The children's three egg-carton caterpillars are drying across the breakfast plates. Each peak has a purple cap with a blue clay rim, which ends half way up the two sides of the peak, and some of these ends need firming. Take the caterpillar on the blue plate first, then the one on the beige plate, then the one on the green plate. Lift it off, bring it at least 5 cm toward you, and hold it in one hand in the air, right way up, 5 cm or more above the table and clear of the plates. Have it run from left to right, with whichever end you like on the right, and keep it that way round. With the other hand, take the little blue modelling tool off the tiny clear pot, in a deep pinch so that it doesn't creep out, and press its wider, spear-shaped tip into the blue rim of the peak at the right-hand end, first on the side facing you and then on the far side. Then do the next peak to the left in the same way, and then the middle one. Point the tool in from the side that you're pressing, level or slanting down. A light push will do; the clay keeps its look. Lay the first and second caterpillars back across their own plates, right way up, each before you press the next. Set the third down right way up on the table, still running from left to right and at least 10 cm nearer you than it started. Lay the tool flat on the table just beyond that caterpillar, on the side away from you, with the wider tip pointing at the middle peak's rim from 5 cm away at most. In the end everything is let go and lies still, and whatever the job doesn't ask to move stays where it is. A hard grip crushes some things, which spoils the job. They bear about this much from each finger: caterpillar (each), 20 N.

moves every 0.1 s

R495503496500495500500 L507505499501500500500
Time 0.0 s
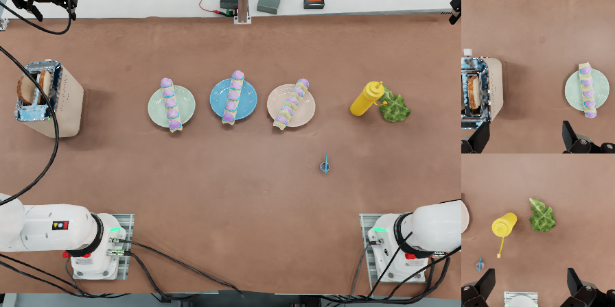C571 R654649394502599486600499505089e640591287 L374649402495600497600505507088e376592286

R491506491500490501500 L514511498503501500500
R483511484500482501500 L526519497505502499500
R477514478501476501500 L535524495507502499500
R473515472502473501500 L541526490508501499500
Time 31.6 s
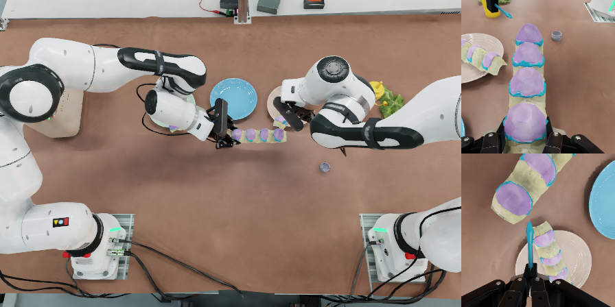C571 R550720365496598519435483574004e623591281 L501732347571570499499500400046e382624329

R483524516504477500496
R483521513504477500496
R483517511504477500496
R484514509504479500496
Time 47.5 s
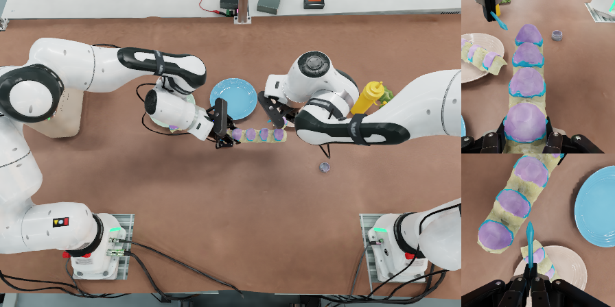C571 R538718363495599515445485582004e619593285 L501732347571570499499500400046e382624329

R486521520507471497496
R486521518507472497496
R485520513507472497496
R485519509507471497496
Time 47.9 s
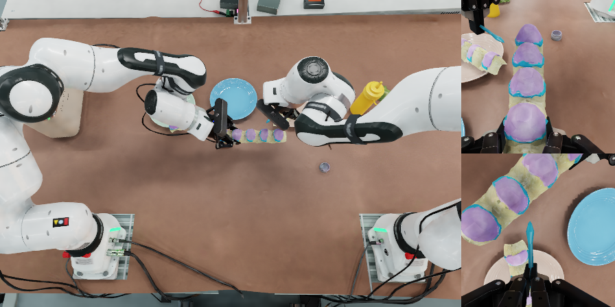C571 R534721368490597521424479562004e617594289 L501732347571571499499500400046e382624329

R485516505507471497496
R486515502506473497496
R489513499504480497496
R493512495503487497496
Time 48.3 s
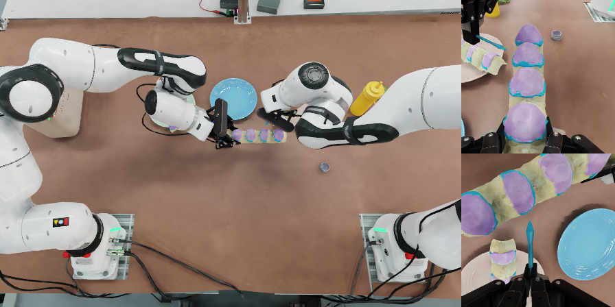C571 R531723369485596524412476541004e616595291 L501732347571571499499500400046e382624329

R496512493501493497496
R497512492500496498496
R498512490500497498496
R498512490500497498496
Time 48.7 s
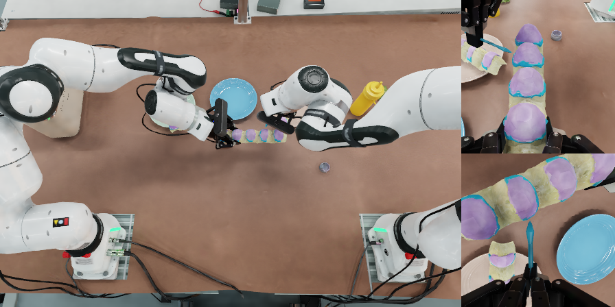C571 R530724368485596524411476538004e616596291 L501732347571571499499500400046e382624329

R499511491500498498496
R499510493500498498496
R499508494
R498507495
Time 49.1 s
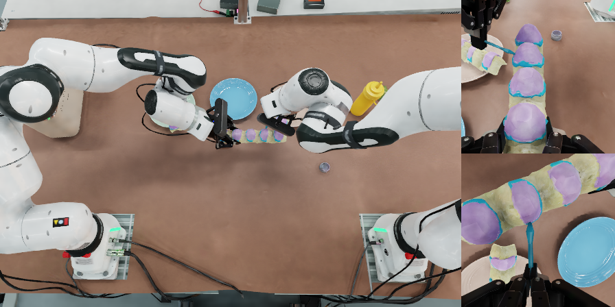C571 R530725367484596524411476538004e616596291 L501732347571571499499500400046e382623329

R499507496
R499507496
R499507496
R498506497
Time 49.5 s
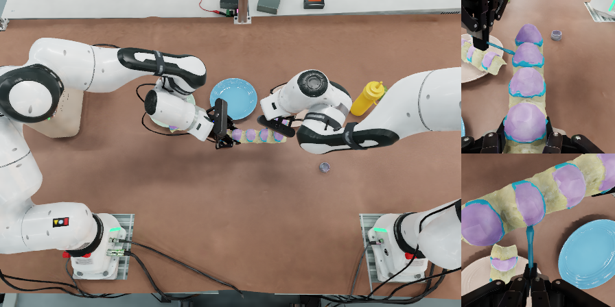C571 R530726366485596524410477536004e616596291 L501732347571571499499500400046e382623329

R498504498
R498503499
R498502500 L501499502
L501499503
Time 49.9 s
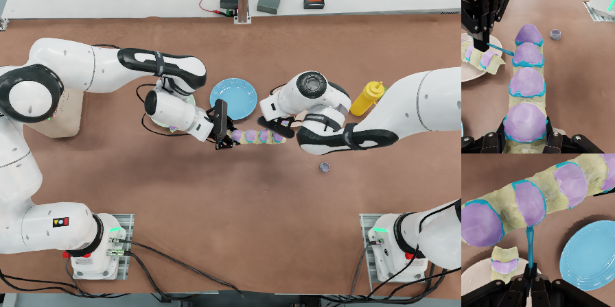C571 R530726366485596524410477536004e615596291 L501732346571571499499500400046e382623329

L501499503
L501499503
L501499503
L501499503
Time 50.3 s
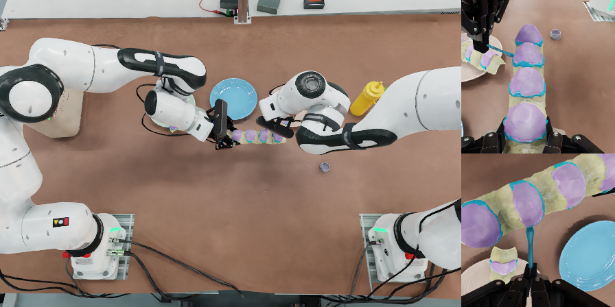C571 R530727366485596524410477536004e615596292 L501732346571571499499500400046e382623329

L501499503
L501499503
L501499503
L501499502
L501499502
L501499502
L501500502
L501500502
L501500502
L501500502
R502500502499502500496
R503501506499505500496
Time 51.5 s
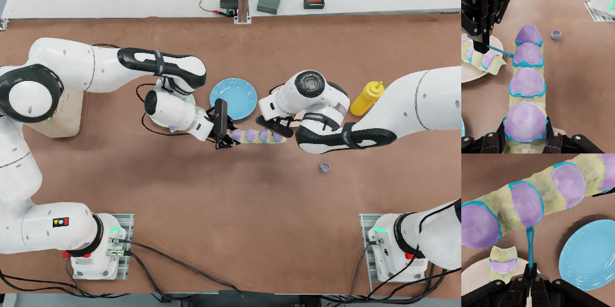C571 R530726366486596524410477537004e615596292 L501732347571571499499500400046e382623329

R508499507497513499496
R511498508495519500496
R512493504493524500496 L500501497
R512487502493526501496 L500502495
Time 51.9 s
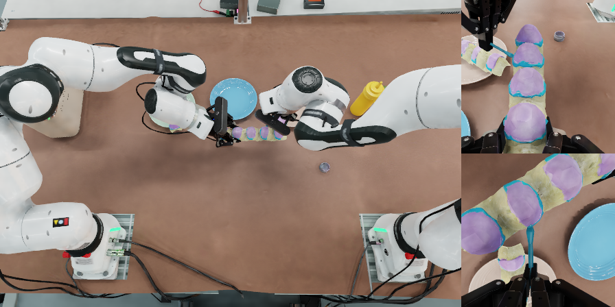C571 R533727367492597522418481554004e615596292 L502731349571570501500501400046e382623329

R510480497493528501496 L499503493
R510474494493528501496 L499503493
R509469488493528502496 L499503493
R509467485493528502496 L499503494
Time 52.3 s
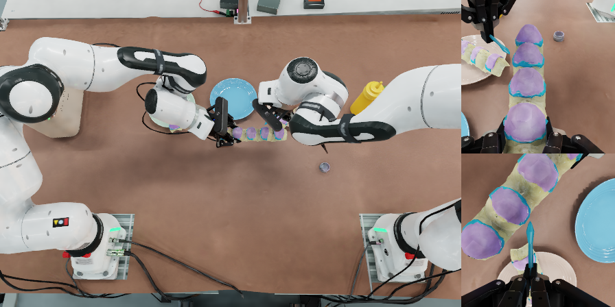C571 R535723365498599516437486576004e615595290 L502731348571570500500501400046e382623329

R508468481494528502496 L498502495
R506471478494528502496 L498502496
R503476475493529502496 L498501497
R501480472493529502496 L499500498
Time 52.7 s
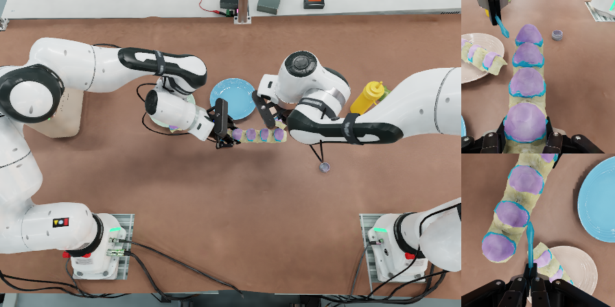C571 R537717359502599511461491592004e617593286 L501732347571571500499500400046e383623329

R498484471493528502496
R496488470493528503496
R494490468493528503496
R492490467492528503496
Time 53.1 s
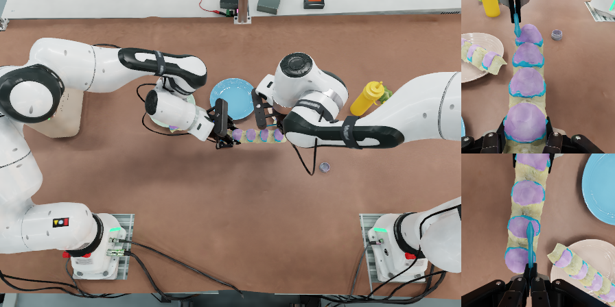C571 R535716350504600504489497599004e617593283 L501732347571571500499500400046e383623329

R491491466492528502496
R490491467492528502496
R488493468493528502496
R487494468493528503496
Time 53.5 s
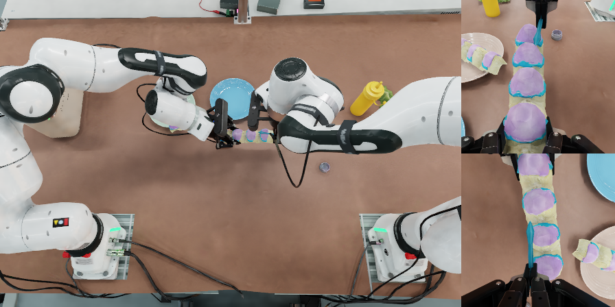C571 R532716341504600496517503598004e616593282 L501732347571571500499500400046e383623329

R486498469493528503496
R486502471492528503496
R487506473492529503496
R487510475492529502496
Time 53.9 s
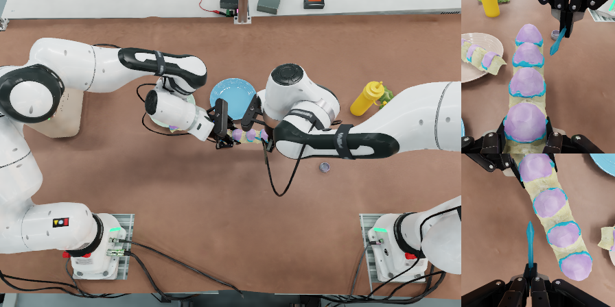C571 R529718332501599489544509589004e615593282 L501732347571571499499500400046e383623329

R485513478492529502496
R483514481493528503496
R481514486493528504496
R481514490493529504496
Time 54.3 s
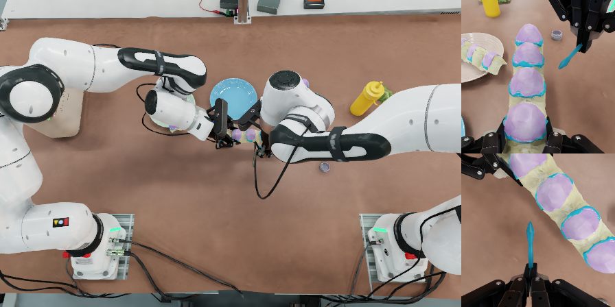C571 R525722325498598482567514573004e613594283 L501732347571571499499500400046e382623329

R482511494493529504496
R482509496493529504496
R482506499493529504496
R482504501494528503496
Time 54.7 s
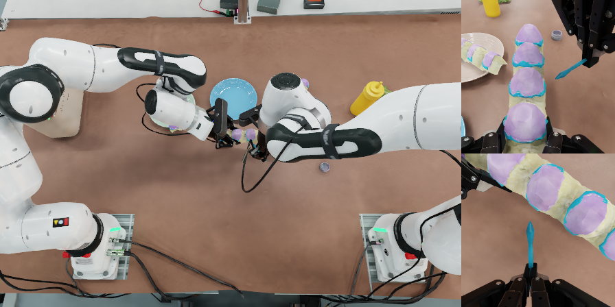C571 R521725323492597477585519550004e612595285 L501732347571571499500500400046e382623329

R486502503496521503496
R489501507497513504496
R491501510498508504496
R493500511499505504496
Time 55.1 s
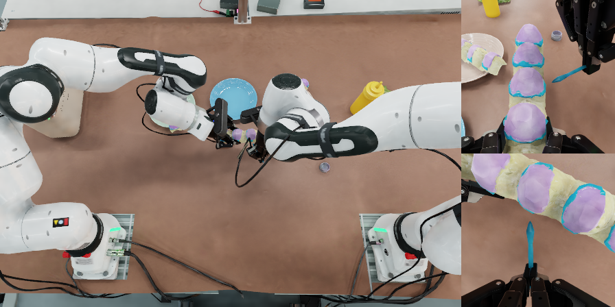C571 R520726323490596476590519539004e611596286 L501732347571571499499500400046e382623329

R493500514500504504496
R493500516500503504496
R493499515500503504496
R494499513500503504496
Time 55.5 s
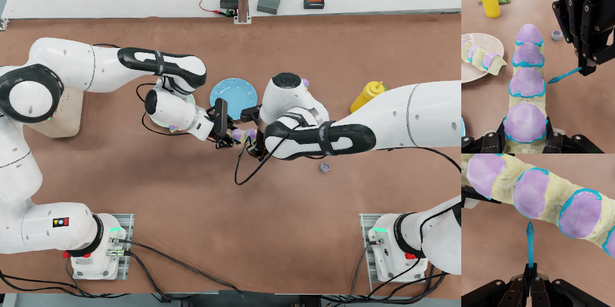C571 R519727324489596476591520538004e610596287 L501731347571571499499500400046e382623329

R494498511500502504496
R494498510500502504496
R494497510500502504496
R494497510500502504496
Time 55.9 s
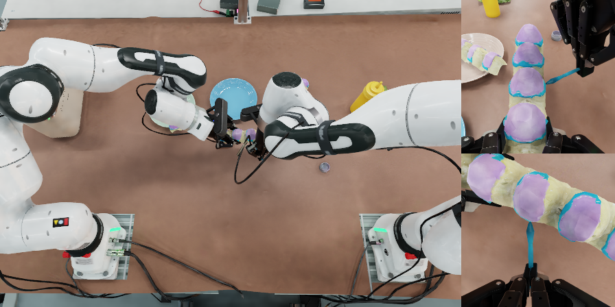C571 R519727325488596476591520537004e610596287 L501731347571571499499500400046e382623329

R495498508499502503496
R497499505
R498500502
hold
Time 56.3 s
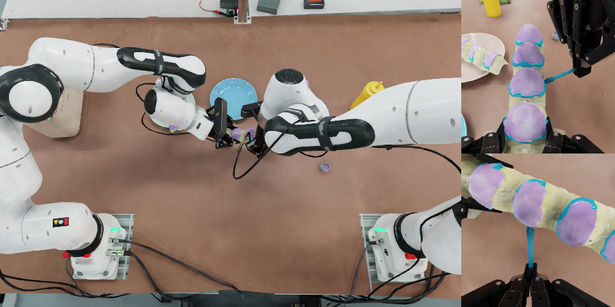C571 R518727327486596476591522535004e610596288 L501731347571571500500500400046e382623329

L501501498
L501501498
L501501498
L501501498
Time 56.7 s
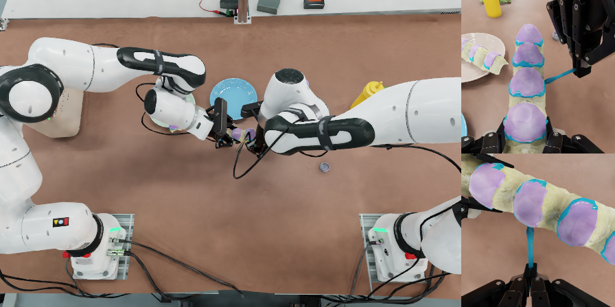C571 R518727327486596475591523535004e610596288 L501731347571571500500500400046e382623329

L501501498
L501501498
L501501498
L501501498
L501501498
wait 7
R501500497501497500496
R503500494502495500496
R507499492504487500496
R512497492506480500496
